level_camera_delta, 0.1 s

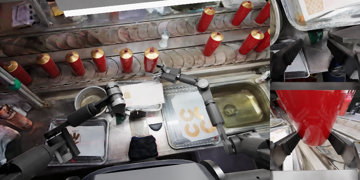R 88 915 602, -81 32 50, 53 1 85, 66. L -90 955 306, 1 100 -4, 99 -1 -12, 66. Camera 1171, 0 90 44, 100 0 0

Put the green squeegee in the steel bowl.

R513512559500509501459 L500506496500500501503
